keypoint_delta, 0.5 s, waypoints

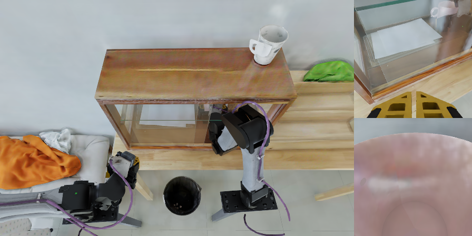R 144 839 537, 2 23 97, 100 0 -1, 76. L -169 723 240, 41 35 84, 90 1 -44, 0. Camera 889, -2 87 49, 100 3 0

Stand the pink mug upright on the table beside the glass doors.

R528477360614516506566519443 L500500500500499500500499500
